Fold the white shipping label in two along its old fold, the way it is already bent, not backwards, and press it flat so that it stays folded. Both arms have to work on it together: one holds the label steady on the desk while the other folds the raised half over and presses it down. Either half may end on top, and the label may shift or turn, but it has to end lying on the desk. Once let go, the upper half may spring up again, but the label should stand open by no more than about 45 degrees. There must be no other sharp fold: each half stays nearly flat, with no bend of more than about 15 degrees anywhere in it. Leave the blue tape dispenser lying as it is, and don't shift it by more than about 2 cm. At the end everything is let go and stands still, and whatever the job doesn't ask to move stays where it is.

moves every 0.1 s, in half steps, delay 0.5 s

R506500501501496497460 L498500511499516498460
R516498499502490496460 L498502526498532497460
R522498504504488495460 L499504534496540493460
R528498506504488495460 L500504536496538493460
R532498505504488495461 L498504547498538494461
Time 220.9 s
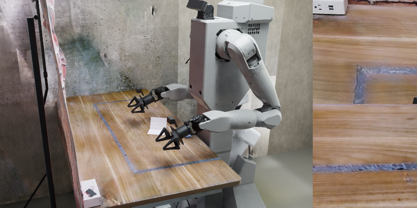C520 R461689744413539471468498595089e612676791 L504688621414538467464502593089e652676681

R537498505504488495476 L498504554498538494477
R542500508504490495500 L496504563497540495500
R546500508504488495500 L495502565496540493500
R548502507504488495500 L492502568497540495500
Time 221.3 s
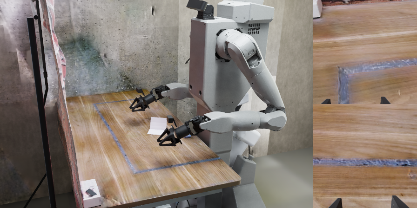C520 R463690744416542467462498593032e612674795 L503688626410540484484504599031e655675671

R549502508504488495500 L490502569497538495500
R552502509504488495500 L492502570495538496500
R553502508503488493500 L493506572495538496500
R535500506502494496500 L494504542496524498500
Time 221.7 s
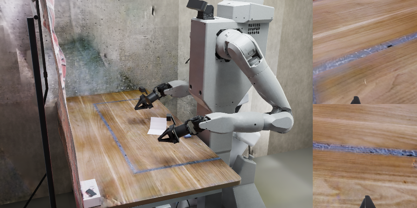C520 R470690745420546461455497589000e616671802 L503689637410544508511505599000e658672657

R534500504501494497500 L493504540498522497500
R541502504501490497500 L493506558497530495500
R534498504502492499500 L497508553498526497500
R539506508504492495500e528474510 L490502540496522498500
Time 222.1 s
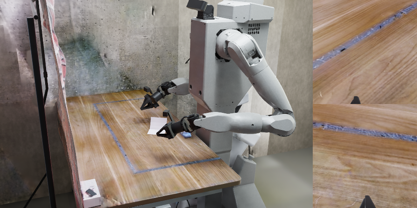C520 R479691747425550456448497585000e621665810 L501689653417547531538506592000e656671644

R542504506502490496500e532472508 L490508550496528498500
R532500505502494499500 L495510551498524497500
R538506506502494496500 L490504543497524499500
R543504507504490495500 L488508551496530498500
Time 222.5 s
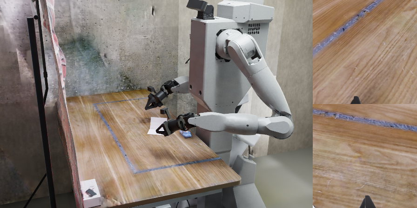C520 R486691749429552452443498582000e625660814 L501690665426549546555505583000e650671635

R531498503503492498500 L495508547498524497500
R537506505502492496500e526476499 L487502538497522499500
R541506504502490496500e533474495 L490508550496530498500
R543506507502490496500 L494516571497540495500
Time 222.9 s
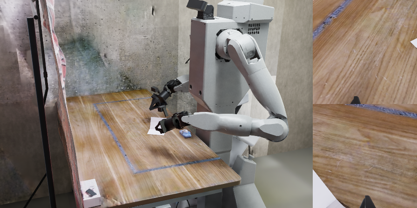C520 R492692750433554450439499579000e630655817 L500691675436551557568505573000e642672629

R548510507504490495500 L483506557496536498500
R529506504503494498500 L483502528497522499500
R526504502503494498500e521488488 L483502525498520501500
R526502502501492497500e522490483 L494508535499526498500
